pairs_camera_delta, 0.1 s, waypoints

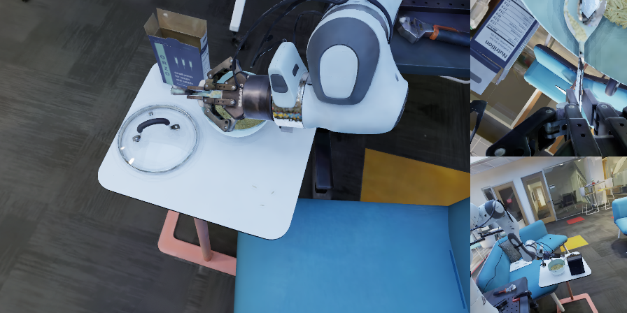R -75 -120 577, -88 -15 44, -9 98 15, 10. Camera 573, 1 -45 -89

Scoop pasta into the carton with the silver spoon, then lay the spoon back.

position x=+25 y=+33 z=-1 rotation rx=+1.1 ry=+4.9 rz=+0.7 grip=-10
